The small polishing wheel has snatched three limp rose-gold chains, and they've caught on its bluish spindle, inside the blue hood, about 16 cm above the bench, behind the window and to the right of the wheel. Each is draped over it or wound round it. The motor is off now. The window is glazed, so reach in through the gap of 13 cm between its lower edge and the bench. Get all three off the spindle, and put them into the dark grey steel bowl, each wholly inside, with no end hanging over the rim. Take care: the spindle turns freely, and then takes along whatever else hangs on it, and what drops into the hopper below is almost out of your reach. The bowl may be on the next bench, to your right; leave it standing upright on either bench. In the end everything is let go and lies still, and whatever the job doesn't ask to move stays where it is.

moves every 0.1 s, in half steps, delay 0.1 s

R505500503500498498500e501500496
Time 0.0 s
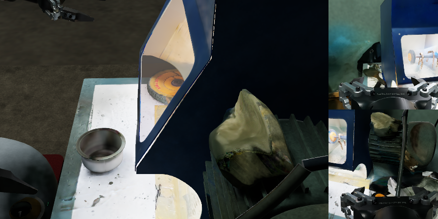C536 R471587315576560525532499405104e326544317 L470582448596524488487502401104e313531460

R519502513497496493500e506498480
R538508527495492487500e513494459
R550512547497488482500e519490439
R555516563498486480500e528488425
R551518576502486477500e535484416
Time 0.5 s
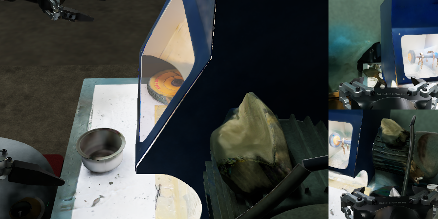C536 R480587321581551528537492407104e329542308 L470582448596524488487502401104e313531460

R539520584503488475500e542476411
R520528584508492478500e548472409
R499534580513494483500e554468410
R482542565514498487500e559466415
R464546546513502493500e561464423
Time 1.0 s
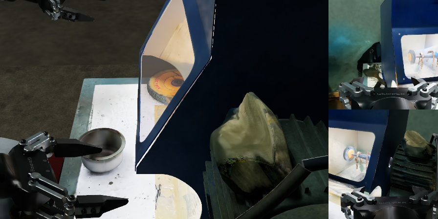C536 R487591340588531536541489409104e340535286 L470582448596524488487502401104e313531460

R452550527514504497500e558462432
R447548510512506500500e554464443
R448546496509506504500e546470455
R458536492505506505500e535476469
R474522491e521486482
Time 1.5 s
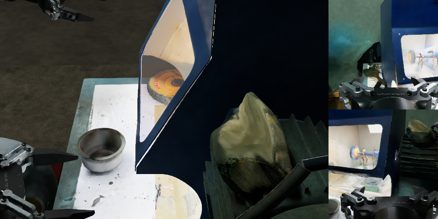C536 R476601344591525534536498407104e353527271 L470582448596524488487502401104e313531460

R487512498e509494492
hold
hold
hold
hold
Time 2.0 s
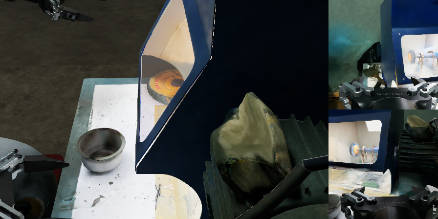C536 R473603344591526533535499406104e355527270 L470582448596524488487502401104e313531460

R513510524505500493480
R522524549507498484480
R526534560507500482485
R517526537504500489495
R518524539506500489479
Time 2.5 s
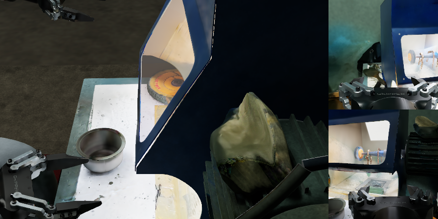C536 R477607353593515535535499406085e353540279 L470582448596524488487502401104e313531460

R526526550505498485479
R528534562507498482485
R519524537504500489500e501556561
R532520529501502494479e506548554
R554510528501502494480
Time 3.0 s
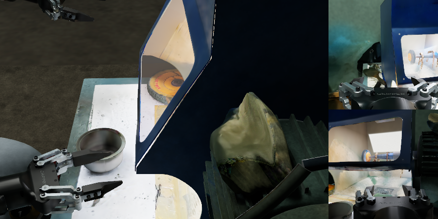C536 R483612364593503536536499407062e355556293 L470582448596524488487502401104e313531460

R568506536504502491485
R543504522503502493495
R542502518501502496484
R557500520501502496485
R572492527503504495489e538542548
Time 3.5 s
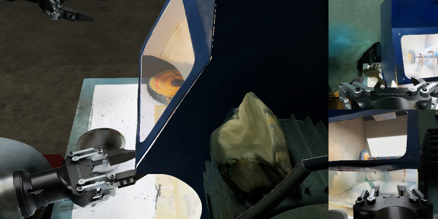C536 R496613370594497534534498406037e362565302 L470582448596524488487502401104e313531460

R546498518e521528537
R546496516501502496495
R560496517501502494500
R574488523502502491500
R546492518
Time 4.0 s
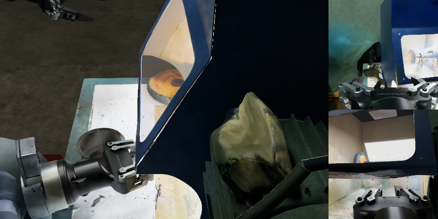C536 R511611375594492532532498405027e371573310 L470582448596524488487502401104e313531460

R546494518501502496500
R551494521
R555488520501502496500
R543492514501502496500
R522500508
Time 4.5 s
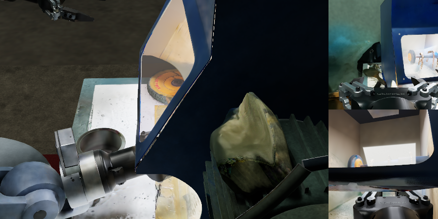C536 R523609379595488530530498405026e381578316 L470582448596524488487502401104e313531460

R518498507e527502493
R520496508502500498500e531502490
R524492510
R520498506
R513498506
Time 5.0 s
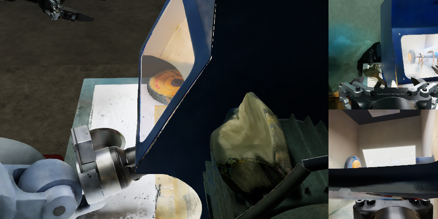C536 R529608381594486530530498405026e387579317 L470582448596524488487502401104e313531460

R511498506
R511498506
R512498508502500498500e522500496
R512496508e523500494
R507500505
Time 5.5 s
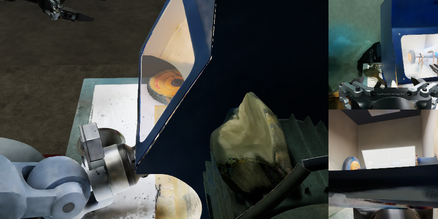C536 R532607382594485529529498404026e390579317 L470582448596524488487502401104e313531460

hold
hold
hold
hold
R500502498500500500473
R500500498500500500473
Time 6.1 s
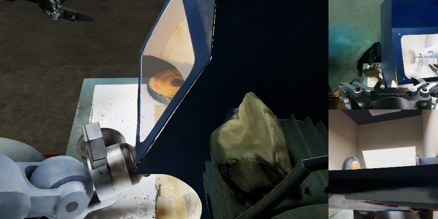C536 R532607382594484530530498405022e392579317 L470582448596524488487502401104e313531460

R500500500500500500483
R500500502500500500495
R500500502500500500495
R500498502500500500495
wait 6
R475506495498500502495
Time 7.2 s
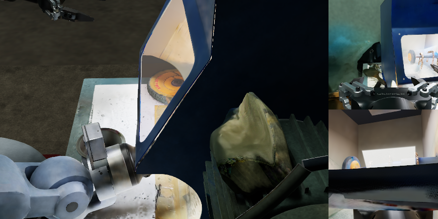C536 R532607382594485529530498404006e391579316 L470582448596524488487502401104e313531460

R447510490499498506495
R430518487498498509495
R431516489497498507495
R433512490499496506495
R433514488499496506495
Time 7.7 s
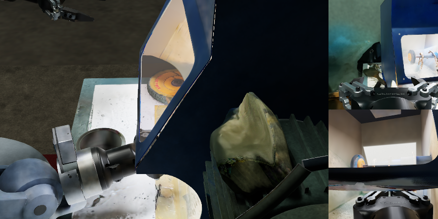C536 R520609380595489531531498405006e381576311 L470582448596524488487502401104e313531460

R430514485497498507495
R428512483497498507495
R426510477497496507495
R428508473499496506495
R449504479
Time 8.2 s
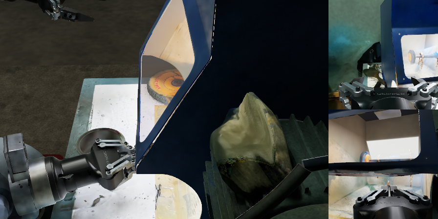C536 R502612376594495534534498406006e369569303 L470582448596524488487502401104e313531460

R452502474499500504495e460474481
R445500466499498504495e454464474
R443504468
R446488476495490507495
R443470478494482509495
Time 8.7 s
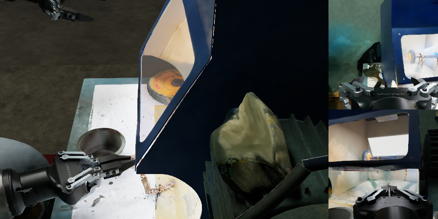C536 R489613370593500536536498407006e361561295 L470582448596524488487502401104e313531460

R460470483495486505495
R479458506495480507495
R485442519494470511495
R490420520492466510495e535420416
R489418527492464510495e541418425
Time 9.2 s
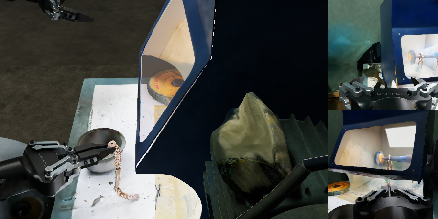C536 R481604369584511553554497416006e363545277 L470582448596524488487502401104e313531460

R481422538492464510495
R478426547490464510495
R469446559494472509495
R472460558496482503495
R472478554499486504495
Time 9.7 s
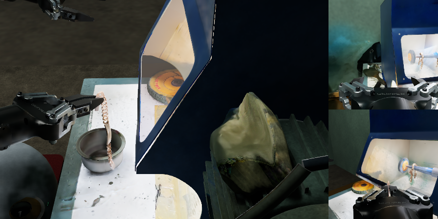C536 R475589379565523573575497434006e373529264 L470582448596524488487502401104e313531460

R486486531498492502495
R490490524500494500495
R486496525500494502495
R487494527
R490494522500496500495
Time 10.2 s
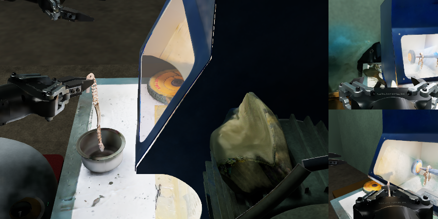C536 R471587387559525577579498439006e374531264 L470582448596524488487502401104e313531460

R491496518
R492496514498498500495
R492496514
R494494513500498500495
R494498513
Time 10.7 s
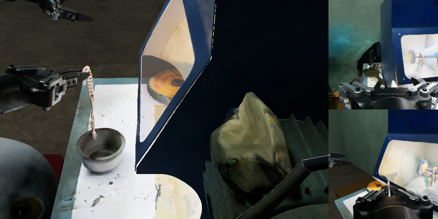C536 R469586391558526577580498440006e374533265 L470582448596524488487502401104e313531460

R496498511500498500495
R497498507
R498496502
hold
hold
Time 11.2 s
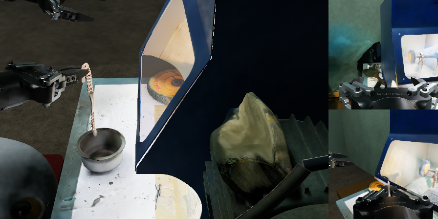C536 R468586392557526578581498441006e374534266 L470582448596524488487502401104e313531460

hold
hold
hold
hold
hold
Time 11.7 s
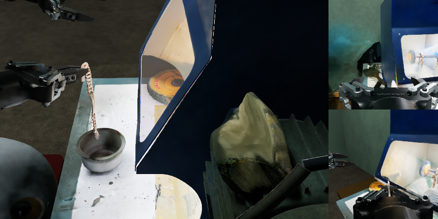C536 R468585392557526578581498441006e374534266 L470582448596524488487502401104e313531460

hold
hold
hold
hold
hold
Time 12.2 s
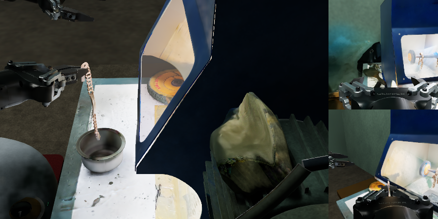C536 R468585392557526578581498441005e374534266 L470582448596524488487502401104e313531460

hold
hold
hold
hold
hold
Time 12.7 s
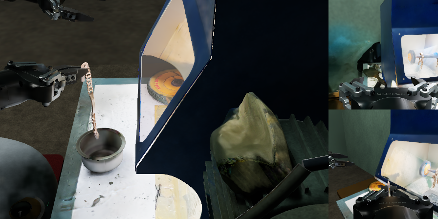C536 R468585392557526578581498441005e374534266 L470582448596524488487502401104e313531460

hold
hold
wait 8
R507522505496500503495
R514544511493500505495
R512564508488500510495
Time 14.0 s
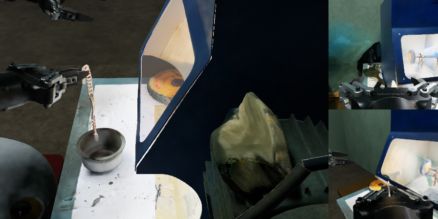C536 R469588393556528578581498442005e374536267 L470582448596524488487502401104e313531460

R507572503484500513495
R502550500489500508495
R502548502487500509495
R502566502482500512495
R502548502487500509495
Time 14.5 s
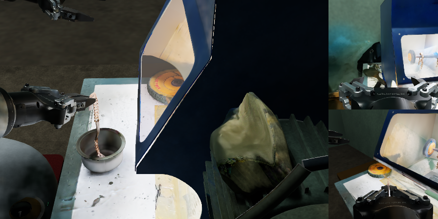C536 R469603393553543573581499442005e375543271 L470582448596524488487502401104e313531460

R502542502489500508495
R503554504486500511495
R503538504489500508495
R505534503491500506495
R505536503489500506495
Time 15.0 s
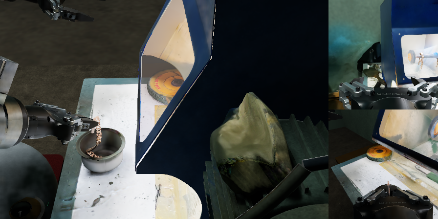C536 R469615393549555568581499442005e378549274 L470582448596524488487502401104e313531460

R503538506489500508495
R503520504493500505495
R503516504494500503495
R503518504494500503495
R503520504494500503496
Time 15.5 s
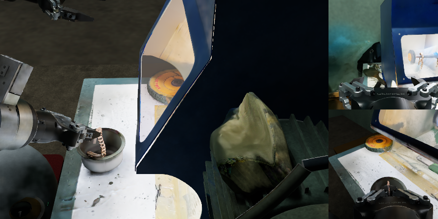C536 R469621394546563563582499442005e380553277 L470582448596524488487502401104e313531460

R504516501
R504514501496500503496e520502498
R502514502e522502498
R504514499494500501496
R502516500494500503496
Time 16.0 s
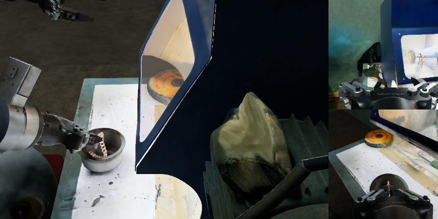C536 R470625394544566561582499442005e383554278 L470582448596524488487502401104e313531460

R504506501498500502521
R502502502500500500521
R502502500500500500517
R502502500500500500506
hold
